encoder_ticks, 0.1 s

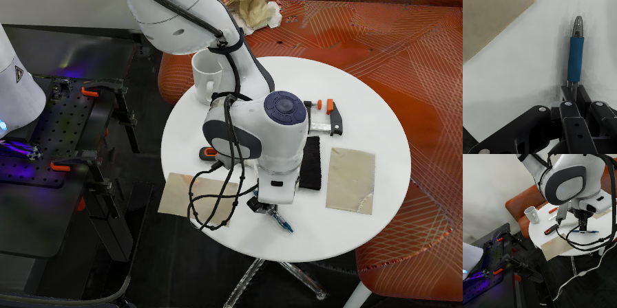R joints -13 51 1 -109 -1 160 33, 587 -119 14, 0 0 -100, 70 71 0, 9. Camera 557 -610 931, -7 56 -82, 99 12 0
1904,2624,2062,813,2031,3865,2426,9

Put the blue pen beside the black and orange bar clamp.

1903,2556,2062,774,2033,3832,2427,0
